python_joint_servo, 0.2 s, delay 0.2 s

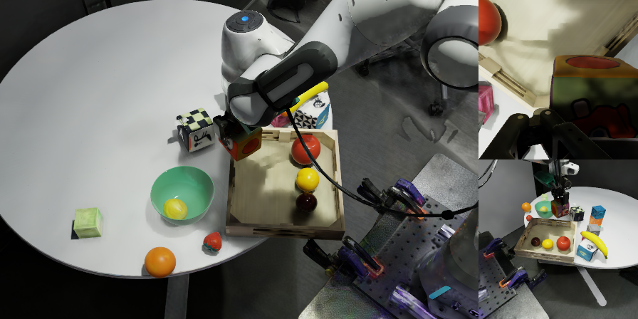R joints 6 18 -1 -126 0 147 17, 560 51 167, 2 0 -100, 20 98 0, 69. Camera 85 590 1110, 37 -42 -83, -75 -66 0
arm.servo_j([0.113, 0.322, -0.022, -2.203, 0.002, 2.561, 0.305])
arm.gripper.move(0.069)

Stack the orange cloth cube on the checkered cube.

arm.servo_j([0.102, 0.515, -0.026, -1.871, 0.022, 2.400, 0.337])
arm.gripper.move(0.029)
